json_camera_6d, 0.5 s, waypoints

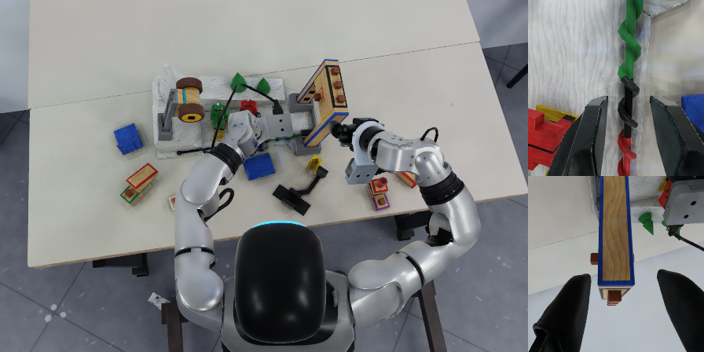R 156 -100 888, -32 -35 88, -95 6 -32, 47. L -2 -85 1069, 25 10 96, 16 98 -14, 30. Camera 1013, 0 -31 -95
{"right": {"position": [0.156, -0.100, 0.888], "rotation": [-0.053, 0.936, 0.348, -0.947, 0.063, -0.316], "gripper": 0.047}, "left": {"position": [-0.002, -0.085, 1.069], "rotation": [0.955, -0.187, -0.232, 0.157, 0.978, -0.139], "gripper": 0.030}}

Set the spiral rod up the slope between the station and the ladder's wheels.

{"right": {"position": [0.156, -0.100, 0.888], "rotation": [-0.052, 0.936, 0.348, -0.947, 0.064, -0.314], "gripper": 0.049}, "left": {"position": [-0.003, -0.085, 1.071], "rotation": [0.957, -0.184, -0.224, 0.156, 0.978, -0.137], "gripper": 0.000}}
